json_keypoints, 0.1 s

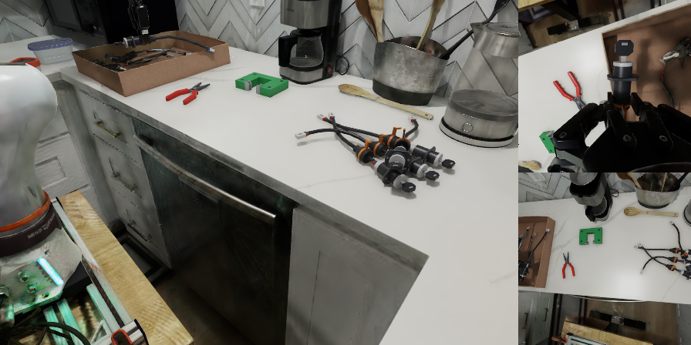R 479 424 145, -4 -17 -99, 17 97 -17, 31. Camera 37 -607 392, 54 61 -58, 75 -67 -2
{"arm": {"points": [483.9, 444.3, 263.5, 474.8, 399.4, 149.7, 483.8, 449.2, 140.9]}}

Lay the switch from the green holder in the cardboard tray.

{"arm": {"points": [471.0, 466.3, 254.4, 472.4, 431.9, 139.0, 471.3, 451.5, 134.9]}}
